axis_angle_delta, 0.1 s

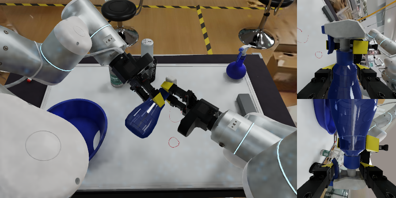R 585 -35 237, 64 76 1, -19 15 97, 60. L 541 -14 234, -55 -66 -52, -47 -27 84, 53. Camera 69 33 813, 64 -2 -76, -2 -100 2

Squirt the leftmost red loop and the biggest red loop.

right position: 0.2 -0.1 -0.4; rotation: 0.03 1.00 -0.06 0.4; gripper: 8.7
left position: 0.0 0.0 0.0; rotation: 0.09 0.65 -0.75 0.1; gripper: 1.2
